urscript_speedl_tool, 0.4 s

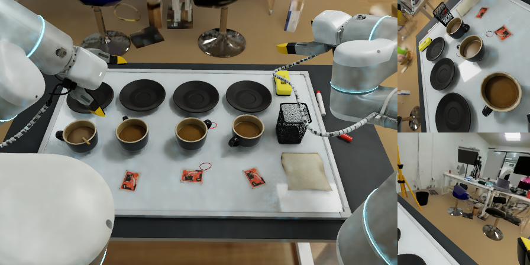R 298 594 891, -55 35 76, 76 -17 63, 134. L -221 635 682, 53 79 30, -39 54 -74, 134. Camera 831, 1 77 64, 100 -1 0

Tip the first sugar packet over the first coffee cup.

speedl(in_tool([0.000, 0.000, 0.000, 0.00, 0.00, 0.00]), a=5) # right
rq_move(1) # right
speedl(in_tool([0.002, 0.326, -0.072, -1.05, -0.14, 1.28]), a=5) # left
rq_move(0) # left
